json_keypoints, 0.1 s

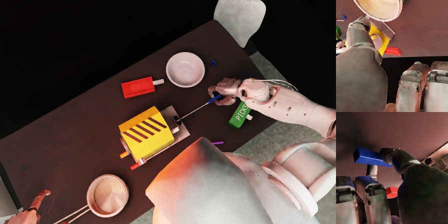R 334 -330 29, 5 30 -95, -97 25 3, 12, tips -47 -83 193, -46 -103 194, -28 -77 96, -8 -81 89, 10 -88 81. L 331 396 222, 0 -34 -94, 100 1 0, 98, tips -67 38 195, -71 155 195, -29 79 95, -10 81 92, 9 87 81. Camera 188 45 1038, 22 -17 -96, -61 -79 0
{"right": {"points": [328.2, -366.1, 143.4, 349.4, -333.7, 28.7, 318.3, -325.9, 29.6], "thumb": [-47.1, -83.2, 192.7], "index": [-46.2, -102.9, 194.3], "middle": [-28.1, -76.6, 96.2], "ring": [-7.9, -81.0, 89.3], "little": [9.6, -88.3, 80.6]}, "left": {"points": [330.5, 436.7, 334.6, 389.9, 396.3, 221.7, 271.9, 395.0, 221.9], "thumb": [-67.0, 38.1, 194.6], "index": [-70.6, 154.7, 195.4], "middle": [-28.7, 78.6, 95.1], "ring": [-9.7, 80.8, 91.5], "little": [8.7, 87.4, 81.4]}}

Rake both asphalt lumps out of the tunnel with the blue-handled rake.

{"right": {"points": [328.4, -364.0, 155.3, 343.6, -330.2, 40.7, 324.2, -325.3, 41.3], "thumb": [-47.1, -83.1, 192.8], "index": [-46.1, -102.8, 194.2]}, "left": {"index": [-70.6, 154.8, 195.4]}}
